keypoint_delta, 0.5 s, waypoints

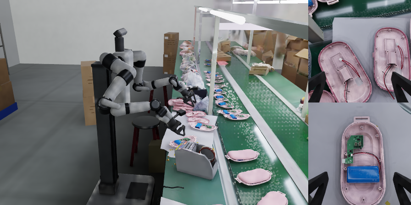R 153 744 1512, 51 79 34, 57 -1 -82, 89. L 307 726 1967, 64 74 -21, -32 0 -95, 89. Base. Camera 842, 0 34 94, 100 0 0

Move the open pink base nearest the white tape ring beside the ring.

R520532509463525476462528487 B500500499
